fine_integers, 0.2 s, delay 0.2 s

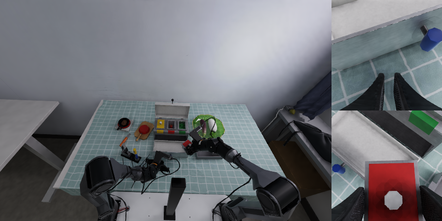R 299 -115 147, 42 34 -84, 64 -77 1, 60. L 245 58 42, 61 -24 -76, -38 -93 0, 11. Camera -110 38 865, 70 0 -71, 2 -100 2
29900,-11481,14708,-26744,-9783,-7895,5997,24469,5825,4199,27729,-5474,10374,1061

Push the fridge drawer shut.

29966,-11401,14864,-26740,-9614,-8039,5360,27832,5793,4597,27764,-5248,10673,1009
